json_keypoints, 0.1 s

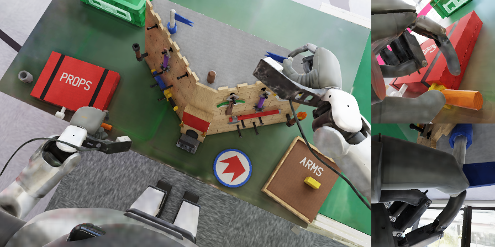R 556 -148 367, 19 48 -86, 98 -16 12, 11, tips 96 107 119, 78 139 116, 44 105 59, 26 112 67, 5 111 69. L 291 304 49, 0 18 -98, -100 -3 -1, 27, tips 47 -103 136, 37 -155 131, 12 -108 69, -7 -113 76, -29 -111 74. Camera 183 -33 974, 22 9 -97, 36 -93 0
{"right": {"points": [533.8, -205.5, 470.0, 541.1, -145.8, 365.0, 571.5, -150.8, 368.9], "thumb": [96.4, 106.5, 119.3], "index": [78.3, 139.4, 116.3], "middle": [44.2, 104.8, 59.5], "ring": [25.9, 111.9, 67.1], "little": [4.9, 111.4, 69.4]}, "left": {"points": [291.0, 282.5, 166.9, 267.7, 303.0, 48.6, 314.5, 304.3, 48.9], "thumb": [46.5, -103.0, 136.3], "index": [37.3, -155.4, 130.6], "middle": [11.9, -107.9, 69.2], "ring": [-7.1, -113.0, 75.6], "little": [-28.9, -110.5, 74.2]}}

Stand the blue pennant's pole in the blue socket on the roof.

{"right": {"points": [531.2, -203.9, 466.3, 529.4, -143.7, 359.9, 575.4, -150.9, 365.3], "thumb": [96.8, 101.1, 120.4], "index": [79.5, 148.6, 118.6]}, "left": {"points": [289.0, 285.4, 151.8, 263.2, 304.6, 33.4, 314.1, 306.4, 33.5], "index": [37.3, -155.0, 130.5]}}
